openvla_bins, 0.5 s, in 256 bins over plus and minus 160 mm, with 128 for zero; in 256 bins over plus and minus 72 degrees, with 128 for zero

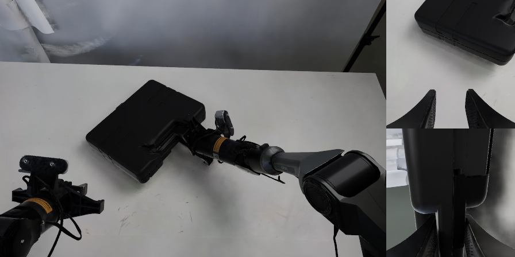R -34 16 822, -73 -23 64, 32 71 62, 23. L -238 122 622, 9 -12 99, 99 12 -8, 24. Camera 747, 0 -56 -83

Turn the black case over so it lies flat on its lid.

145 112 86 136 130 130 0 128 128 128 128 128 128 62
